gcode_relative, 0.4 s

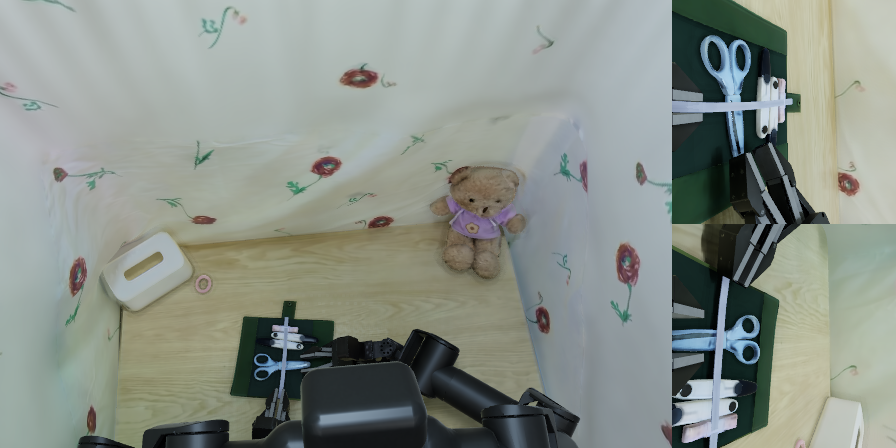R 233 86 37, -1 91 -42, 100 1 -1, 27. L 161 154 30, 87 -13 -47, -15 -99 1, 10. Camera 9 30 1366, 40 -2 -92, -5 -100 0

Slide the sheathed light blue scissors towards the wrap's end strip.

T1 G91 G1 X0.4 Y-0.5 Z0.0 A0.0 B0.0 C0.0 S27.3
T2 G91 G1 X0.1 Y0.5 Z0.1 A0.0 B0.0 C0.0 S0.0
